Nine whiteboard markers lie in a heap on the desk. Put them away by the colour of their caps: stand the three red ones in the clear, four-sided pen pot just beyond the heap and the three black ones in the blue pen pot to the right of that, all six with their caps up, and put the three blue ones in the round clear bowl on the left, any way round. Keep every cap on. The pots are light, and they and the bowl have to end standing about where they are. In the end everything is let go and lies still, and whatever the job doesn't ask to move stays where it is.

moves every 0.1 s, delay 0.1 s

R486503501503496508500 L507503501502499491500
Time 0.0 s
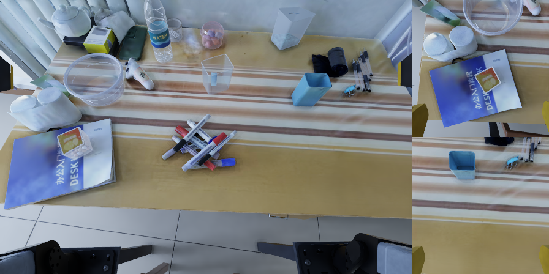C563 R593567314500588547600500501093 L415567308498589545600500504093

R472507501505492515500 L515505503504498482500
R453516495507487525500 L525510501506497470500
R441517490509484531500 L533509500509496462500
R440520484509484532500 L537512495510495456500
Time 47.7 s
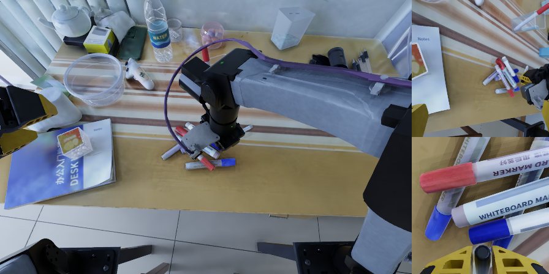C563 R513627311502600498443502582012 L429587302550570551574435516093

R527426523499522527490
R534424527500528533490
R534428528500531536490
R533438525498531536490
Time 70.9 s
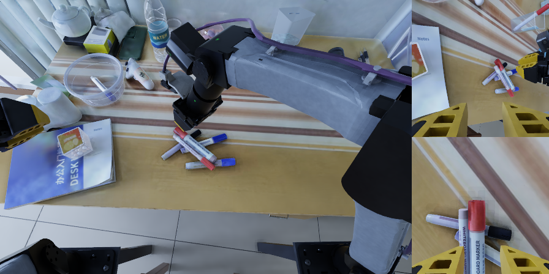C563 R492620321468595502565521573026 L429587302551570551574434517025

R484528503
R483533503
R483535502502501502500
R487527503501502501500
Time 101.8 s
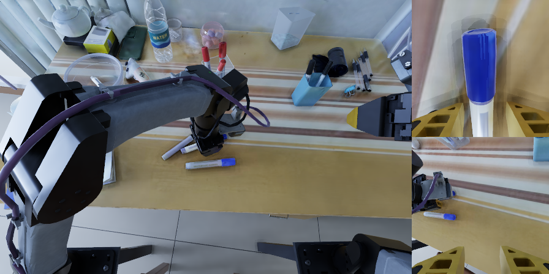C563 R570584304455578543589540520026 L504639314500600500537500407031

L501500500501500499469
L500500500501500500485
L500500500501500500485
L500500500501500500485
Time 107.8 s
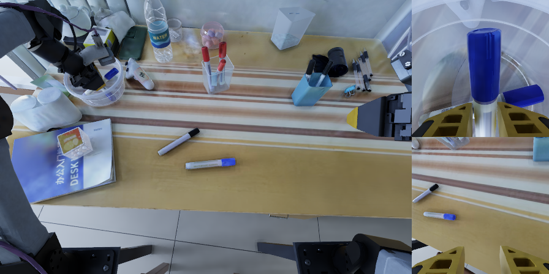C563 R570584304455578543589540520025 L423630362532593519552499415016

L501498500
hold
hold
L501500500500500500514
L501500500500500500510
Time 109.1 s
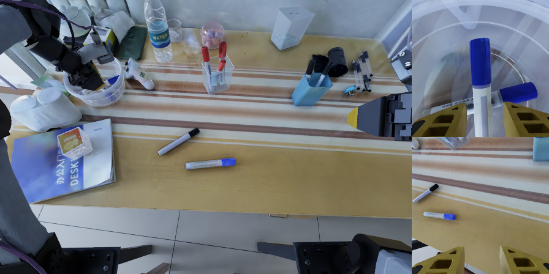C563 R570584304455578543589540520025 L424627360532593518552498415031

L538452467502503503506
L553465456500506504500
L561487448497508505500
L560500450496508506500
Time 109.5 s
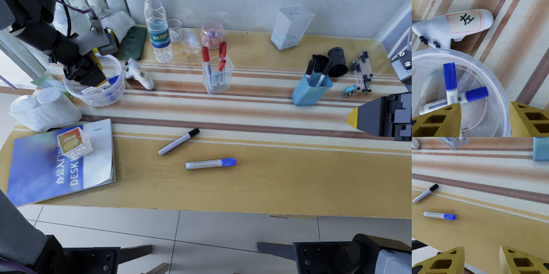C563 R570584304455578543589540520025 L441610347533592519544503410036

L556508451496507506500
L555508454498506507500
L556508455500505507500
L557508456500505506500
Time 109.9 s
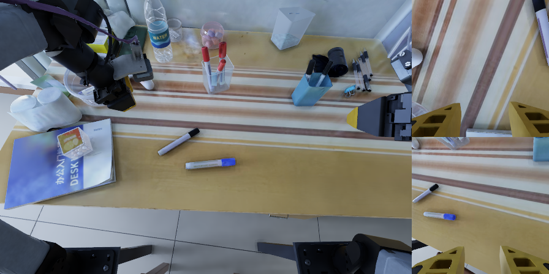C563 R570584304455578543589540520025 L463611329532594511531500405036

L557511458500505506500
L557514459501505506500
L558519460501505506500
L558520461501505506500
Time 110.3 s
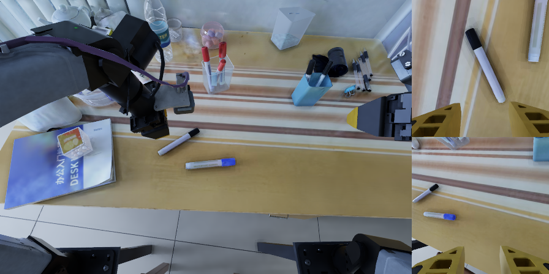C563 R570584304455578543589540520025 L485614311530595505517500401036

L552521469502502504500
L547524475502500503500
L527530485500499505500
L512533493499498507500
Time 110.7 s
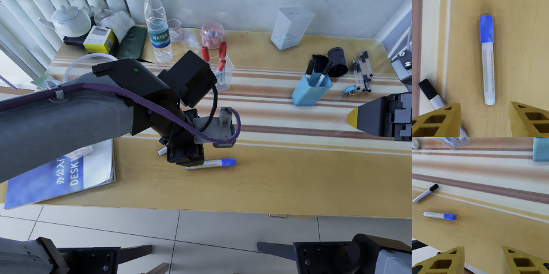C563 R570584304455578543589540520025 L502616298532595503507501400036

L501531501499497508500
L497525505500496507500
L498520507500497506500
L497518507500497506500
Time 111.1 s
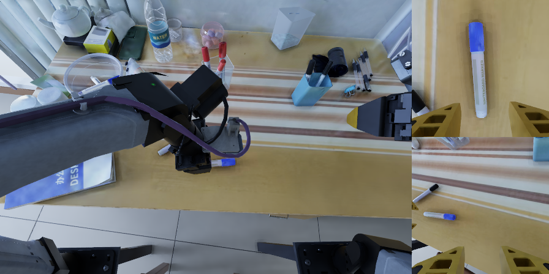C563 R570584304455578543589540520025 L503619297530595503508500400036

L497518506500497506500
L498518505500498506500
L498515505500498505500
L498508504501499503500
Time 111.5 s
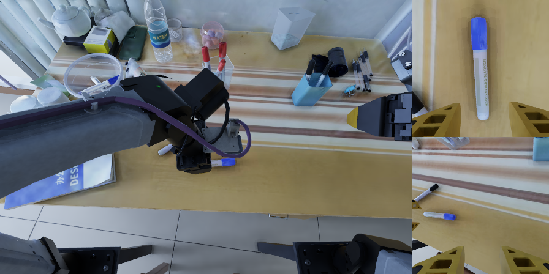C563 R570584304455578543589540520025 L502623298526596502510500400036

L500502502
hold
hold
hold
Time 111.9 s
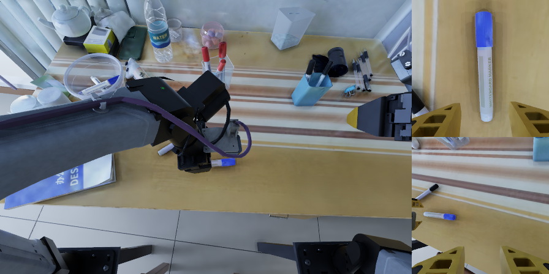C563 R570584304455578543589540520025 L502624299525597504511501401036

hold
L507504500501500498500
L514509502502500497500
L518521502502500497500
L518532502502500497500
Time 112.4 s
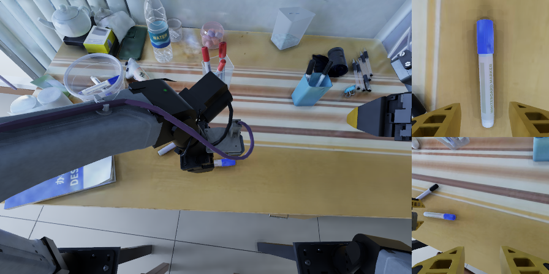C563 R570584304455578543589540520025 L505625300528596506510503401036

L512536500500500499500
L509532500500500500500
L504522502500499501500
L499516501499499501500
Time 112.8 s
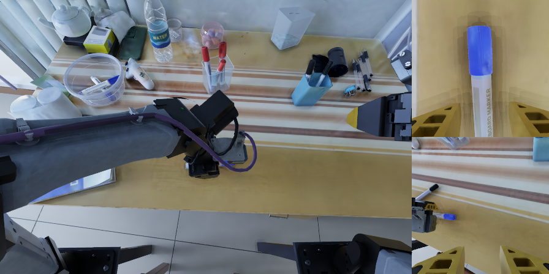C563 R570584304455578543589540520025 L508636299526596504510502400036

L497510501
L497507500
L498505500
L498505499
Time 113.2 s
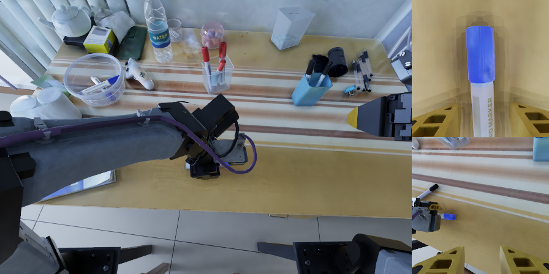C563 R570584304455578543589540520025 L508637299526596505510502401036

L497504499
L497505499
L497504499
L499503499
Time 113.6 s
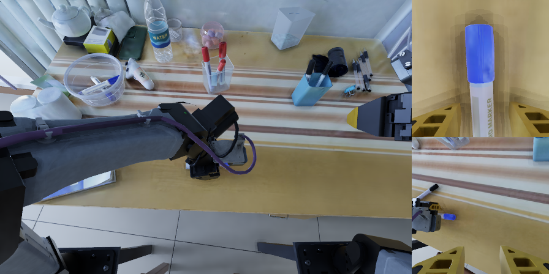C563 R570584304455578543589540520025 L508638299526597504510502401036

hold
hold
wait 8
L499501499499500501464
L499501499499500500464
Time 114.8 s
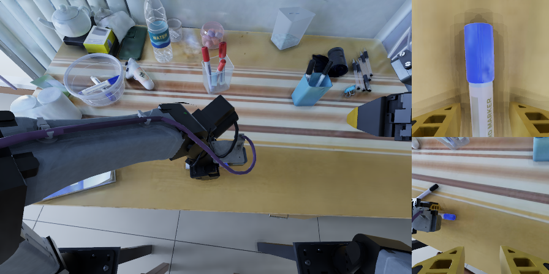C563 R570584304455578543589540520025 L508638299526596504510501401016

L499501500500500501485
L499501500500500501485
L499501500500500501485
L492492499498500503490
L484484498496500505490
L477469505497498504490
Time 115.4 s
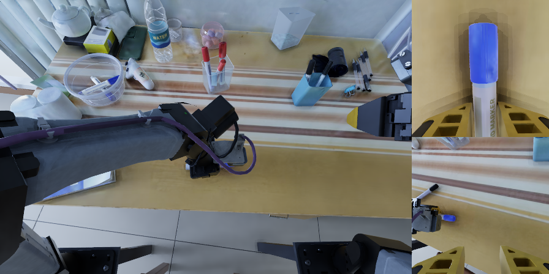C563 R570584304455578543589540520025 L507638298525597503510501401016

L471456512498496503490
L461444528502487498490
L455435540506480494490
L449436547509473493490
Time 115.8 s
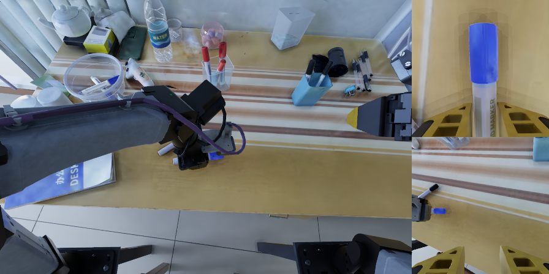C563 R570584304455578543589540520025 L495630305522597504524499403016

L446442549509468493490
L445451546508466494490
L443454545508465494490
L441455546508465494490
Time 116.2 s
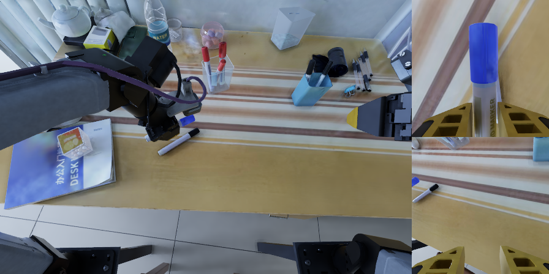C563 R570584304455578543589540520025 L477620321523596518556502417016

L441454547509465494490
L440454548510465494490
L439456547510465494490
L438459546510464495490
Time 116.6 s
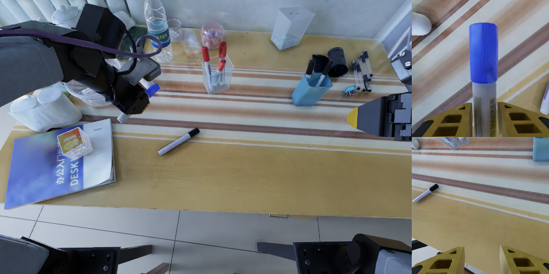C563 R570584304455578543589540520025 L456612335518593531583502444017

L437463546509464495490
L438470547507465496490
L437477547506465496490
L443481542505469497490
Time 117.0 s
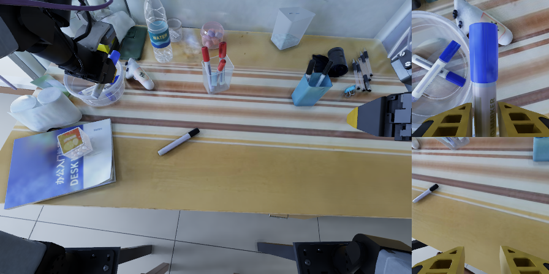C563 R570584304455578543589540520025 L436604351509590543598501479017

L449482537506473497490
L467486527505482499490
L481489519504490500490
L492490511504495501490
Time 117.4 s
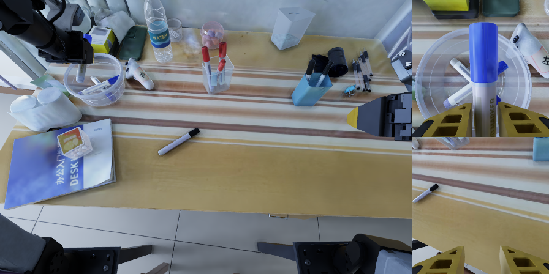C563 R570584304455578543589540520025 L423604359501589546600499500017

L495488508504498501490
L496485507504498501490
L496485507504499501490
L496485507504499501490
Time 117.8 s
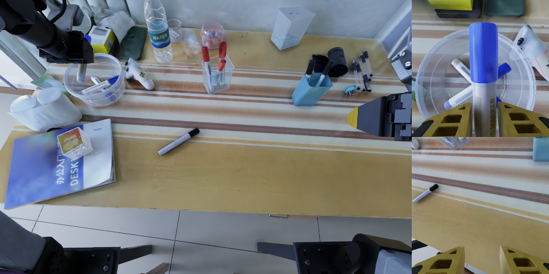C563 R570584304455578543589540520025 L423605360501589546600498501017

L496485506504499501490
L496488504503499501490
L496493502
L497496500
